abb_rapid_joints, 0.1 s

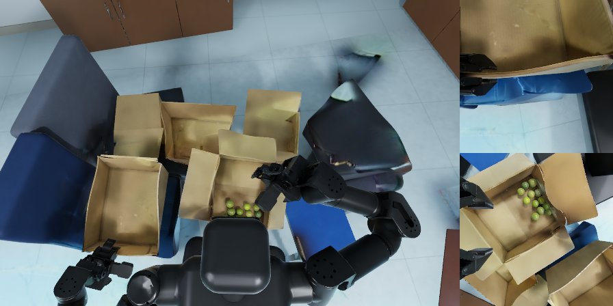R joints -63 -63 50 -145 -4 24 83, 329 -105 476, 20 38 -90, 55 72 42, 57. L joints 84 31 55 -124 -44 -26 -40, 123 502 191, 38 0 -93, -90 25 -36, 13. Camera 23 6 1370, 43 0 -90, -1 -100 0
T_ROB_R: MoveAbsJ [-63.0,-63.5,50.0,-144.7,-3.9,24.0,82.7], vmax, fine, tool0;
T_ROB_R: g_MoveTo 57.2;
T_ROB_L: MoveAbsJ [84.3,30.8,54.9,-124.0,-43.5,-26.4,-40.3], vmax, fine, tool0;
T_ROB_L: g_MoveTo 12.6;

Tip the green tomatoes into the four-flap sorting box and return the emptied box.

T_ROB_L: MoveAbsJ [82.5,35.8,50.9,-117.2,-40.7,-25.4,-42.4], vmax, fine, tool0;
T_ROB_L: g_MoveTo 0.0;
